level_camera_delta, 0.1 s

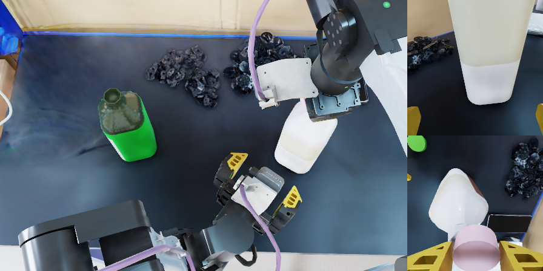R 141 571 287, -5 99 16, -15 -17 97, 34. L 83 733 211, 56 25 79, 81 6 -59, 93. Camera 815, -4 93 37, 100 4 0

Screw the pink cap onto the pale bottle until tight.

R513480495506499500488 L515485502506495489500
